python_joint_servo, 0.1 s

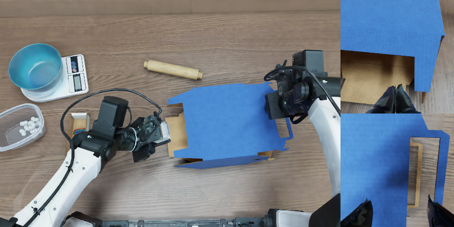R joints -3 86 71 -60 -3 -10, 315 -265 163, 26 6 -96, 12 -99 -3, 47. L joints -19 75 41 -23 47 45, 236 39 146, 12 -81 -58, -98 -17 4, 0. Camera 26 22 900, 36 0 -93, -2 -100 -1
right.servo_j([-0.052, 1.505, 1.235, -1.047, -0.060, -0.183])
right.gripper.move(0.047)
left.servo_j([-0.326, 1.312, 0.708, -0.394, 0.812, 0.790])
left.gripper.move(0.000)

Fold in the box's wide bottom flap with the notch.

right.servo_j([0.067, 1.576, 1.296, -1.120, -0.002, -0.041])
right.gripper.move(0.049)
left.servo_j([-0.276, 1.458, 0.843, -0.438, 0.946, 0.935])
